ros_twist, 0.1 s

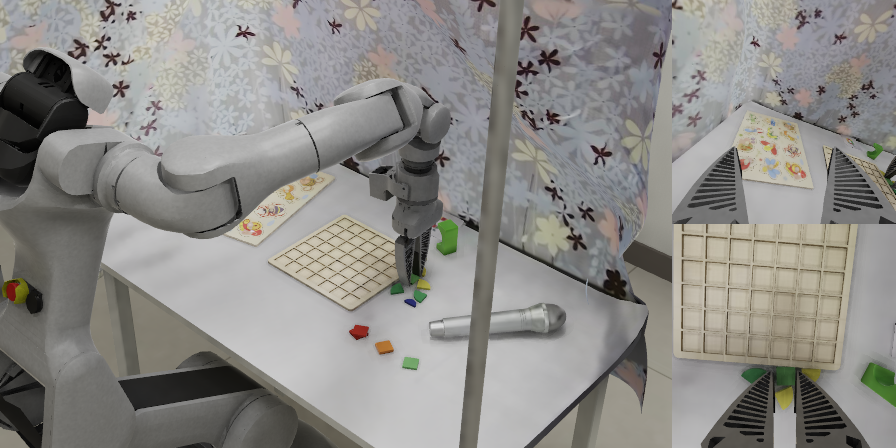R 589 -143 16, 0 0 -100, 100 7 0, 27. L 360 267 171, 93 2 -36, 14 -94 31, 119. Camera -683 -1147 1235, 60 57 -57, 69 -73 0

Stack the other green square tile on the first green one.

right_twist: {linear: {x: 0.000, y: 0.000, z: 0.000}, angular: {x: -0.02, y: 0.01, z: -0.07}}
right_gripper: {position: 0.016}
left_twist: {linear: {x: 0.000, y: 0.000, z: 0.000}, angular: {x: 0.00, y: 0.00, z: 0.00}}
left_gripper: {position: 0.119}
